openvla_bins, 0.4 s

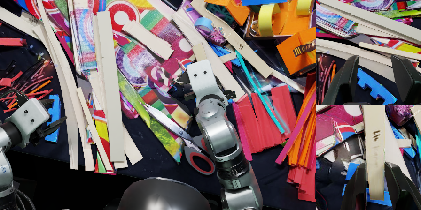R 114 -56 931, 4 -52 85, 94 -27 -21, 20. L -215 13 871, 60 -38 70, 58 81 -5, 40. Camera 953, 0 -20 -98

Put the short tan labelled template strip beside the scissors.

134 140 124 156 129 101 0 128 128 128 128 128 128 126
